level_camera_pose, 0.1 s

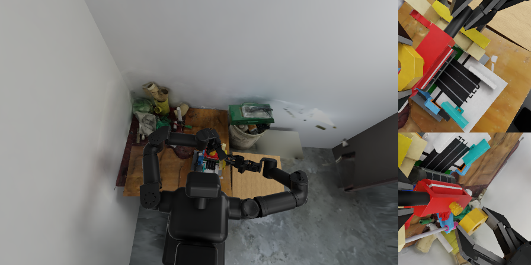R 225 1210 431, -85 31 43, 13 -66 74, 23. L 115 1149 455, 1 100 -3, -89 0 -46, 52. Camera 1424, 2 88 47, 100 -2 0
R556802358415531543513434574023 L529787364501600497411500454052

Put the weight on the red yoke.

R556802358415531543513434574022 L530787364502600498411500454034
